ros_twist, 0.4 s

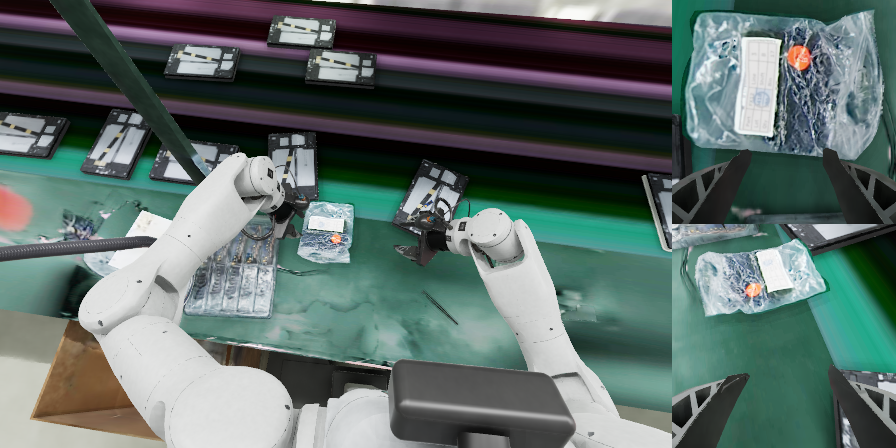R 410 -32 98, 23 61 -76, 95 -31 4, 66. L 428 231 65, 2 -33 -94, -100 -5 -1, 59. Camera 88 104 900, 39 3 -92, 10 -99 0

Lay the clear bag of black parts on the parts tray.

right_twist: {linear: {x: 0.039, y: 0.195, z: -0.068}, angular: {x: -0.15, y: 0.11, z: 0.69}}
right_gripper: {position: 0.061}
left_twist: {linear: {x: -0.007, y: 0.018, z: -0.003}, angular: {x: 0.02, y: 0.02, z: -0.06}}
left_gripper: {position: 0.060}
